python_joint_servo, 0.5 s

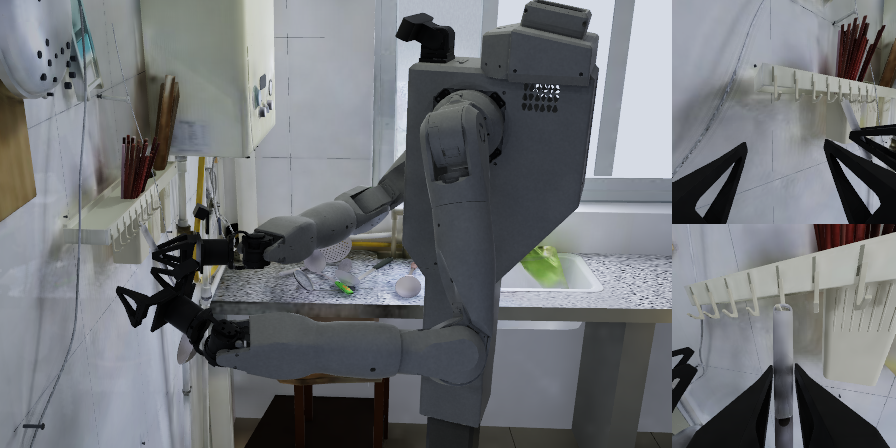R joints -44 12 77 71 -42 4 -39, 562 455 504, 80 60 9, 60 -79 -11, 26. L joints -15 24 37 -97 42 -10 37, 504 599 509, 92 -12 38, -13 -99 0, 89. Camera -289 1618 1078, 34 -88 -34, -93 -36 0
right.servo_j([-0.775, 0.213, 1.350, 1.245, -0.737, 0.075, -0.677])
right.gripper.move(0.026)
left.servo_j([-0.268, 0.421, 0.648, -1.698, 0.727, -0.168, 0.643])
left.gripper.move(0.089)

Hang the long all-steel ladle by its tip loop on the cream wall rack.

right.servo_j([-0.810, 0.226, 1.408, 1.143, -0.673, 0.245, -0.665])
right.gripper.move(0.000)
